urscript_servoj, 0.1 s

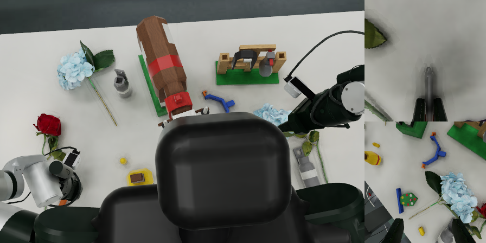R joints -47 -101 64 -115 -120 38 -117, 252 -282 227, 2 48 -88, 58 -72 -38, 63. L joints -45 77 -95 -100 44 30 47, 135 380 18, -6 2 -100, -40 -92 1, 9. Camera 60 26 1192, 22 -2 -98, -8 -100 0
servoj([-0.8202, -1.7646, 1.1138, -2.0153, -2.0916, 0.6558, -2.0483]) # right
rq_move(68) # right
servoj([-0.7858, 1.3400, -1.6516, -1.7458, 0.7731, 0.5310, 0.8281]) # left
rq_move(230) # left

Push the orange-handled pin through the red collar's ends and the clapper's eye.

servoj([-0.9061, -1.7808, 1.0877, -2.1324, -1.9179, 0.6045, -1.7934]) # right
rq_move(144) # right
servoj([-0.8156, 1.3895, -1.6400, -1.8387, 0.7804, 0.5867, 0.8142]) # left
rq_move(255) # left
